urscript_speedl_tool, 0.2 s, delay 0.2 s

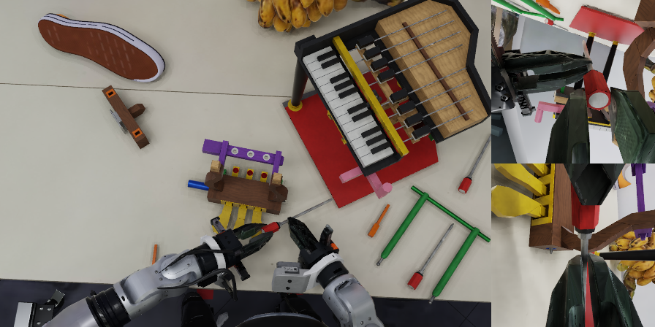R 81 845 165, -49 37 79, 6 -89 46, 4. L 35 833 150, 84 30 45, -53 26 81, 15. Camera 933, 0 95 31, 100 0 0

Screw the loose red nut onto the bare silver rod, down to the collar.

speedl(in_tool([0.016, 0.002, 0.018, -0.01, 0.03, 0.00]), a=5) # right
rq_move(196) # right
speedl(in_tool([0.001, -0.003, 0.000, 0.01, 0.00, 0.00]), a=5) # left
rq_move(255) # left
